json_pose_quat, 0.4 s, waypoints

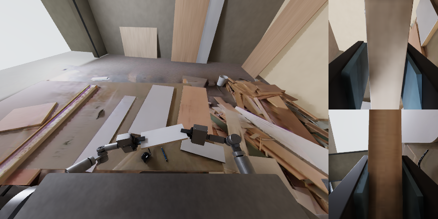R 421 -135 189, 32 93 -15, -12 -12 -99, 17. L 370 135 165, 18 -98 9, -12 -12 -99, 23. Base. Camera 74 0 754, 71 -1 -71, 0 -100 1
{"right": {"position": [0.421, -0.135, 0.189], "rotation": [0.645, -0.744, 0.153, -0.086], "gripper": 0.017}, "left": {"position": [0.370, 0.135, 0.165], "rotation": [0.016, -0.107, 0.664, -0.740], "gripper": 0.023}, "base": [0.000, 0.000, 0.000]}

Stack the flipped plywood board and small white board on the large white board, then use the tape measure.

{"right": {"position": [0.425, -0.130, 0.185], "rotation": [0.643, -0.745, 0.152, -0.088], "gripper": 0.000}, "left": {"position": [0.365, 0.185, 0.163], "rotation": [0.024, -0.115, 0.658, -0.744], "gripper": 0.075}, "base": [0.000, 0.000, -0.001]}
